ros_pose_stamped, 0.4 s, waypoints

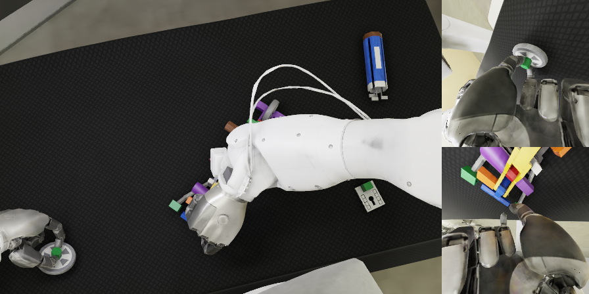R 302 68 69, 3 27 -96, 62 -76 -19, 17, tips -41 -84 194, -38 -108 194, -20 -77 100, 0 -78 94, 18 -84 82. L 332 384 46, -49 -16 -86, 87 -13 -48, 15, tips -41 84 191, -41 109 192, -22 77 101, -3 78 96, 16 84 85. Camera 239 62 940, 25 -6 -97, -24 -97 0
right_pose: {position: {x: 0.3018, y: 0.0681, z: 0.0694}, orientation: {x: -0.937, y: -0.320, z: -0.060, w: 0.123}}
right_gripper: {position: 0.0172}
right_thumb: {thumb_x: -0.0407, thumb_y: -0.0837, thumb_z: 0.1938}
right_index: {index_x: -0.0385, index_y: -0.1081, index_z: 0.1941}
right_middle: {middle_x: -0.0202, middle_y: -0.0770, middle_z: 0.1002}
right_ring: {ring_x: -0.0004, ring_y: -0.0784, ring_z: 0.0944}
right_little: {little_x: 0.0176, little_y: -0.0844, little_z: 0.0819}
left_pose: {position: {x: 0.3318, y: 0.3844, z: 0.0458}, orientation: {x: -0.711, y: -0.650, z: 0.245, w: 0.111}}
left_gripper: {position: 0.0152}
left_thumb: {thumb_x: -0.0407, thumb_y: 0.0842, thumb_z: 0.1910}
left_index: {index_x: -0.0406, index_y: 0.1089, index_z: 0.1919}
left_middle: {middle_x: -0.0221, middle_y: 0.0769, middle_z: 0.1014}
left_ring: {ring_x: -0.0034, ring_y: 0.0783, ring_z: 0.0962}
left_little: {little_x: 0.0160, little_y: 0.0837, little_z: 0.0849}

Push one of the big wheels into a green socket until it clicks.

right_pose: {position: {x: 0.3019, y: 0.0682, z: 0.0694}, orientation: {x: -0.937, y: -0.321, z: -0.060, w: 0.123}}
right_gripper: {position: 0.0185}
right_thumb: {thumb_x: -0.0407, thumb_y: -0.0838, thumb_z: 0.1938}
right_index: {index_x: -0.0384, index_y: -0.1079, index_z: 0.1941}
right_ring: {ring_x: -0.0005, ring_y: -0.0784, ring_z: 0.0943}
right_little: {little_x: 0.0177, little_y: -0.0843, little_z: 0.0820}
left_pose: {position: {x: 0.3316, y: 0.3843, z: 0.0399}, orientation: {x: -0.711, y: -0.650, z: 0.244, w: 0.110}}
left_gripper: {position: 0.0000}
left_thumb: {thumb_x: -0.0408, thumb_y: 0.0842, thumb_z: 0.1910}
left_ring: {ring_x: -0.0035, ring_y: 0.0784, ring_z: 0.0960}
